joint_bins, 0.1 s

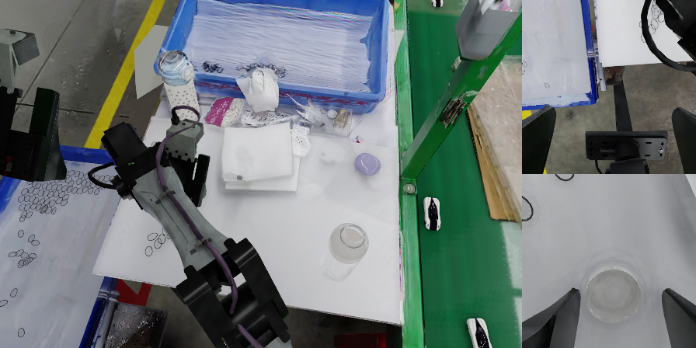R joints 50 153 138 -53 34 49, 423 162 20, 62 -12 -77, -12 -99 6, 61. L joints 12 85 110 -88 6 10, 269 274 319, 47 -1 -88, 0 -100 1, 87. Camera 91 -73 728, 49 12 -87, 23 -97 0

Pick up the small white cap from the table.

128 128 126 130 128 128 175 128 128 128 128 128 128 255
